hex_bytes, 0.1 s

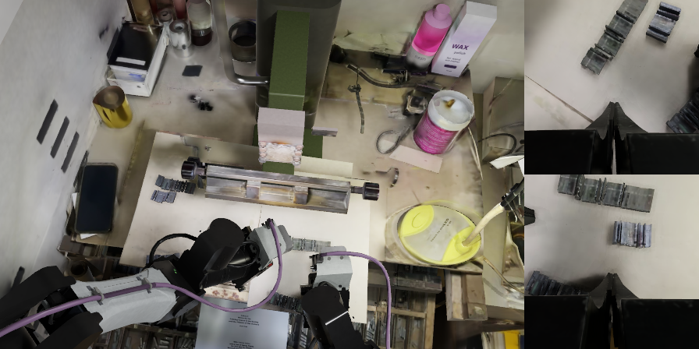R 116 880 181, -8 62 78, 100 2 8, 0. L 22 880 240, 73 58 36, 42 3 -91, 0. Camera 901, 2 90 43, 100 -2 0

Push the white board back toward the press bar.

7F58007F38017F6803FFF7F98107F87FB80A7F6FFF
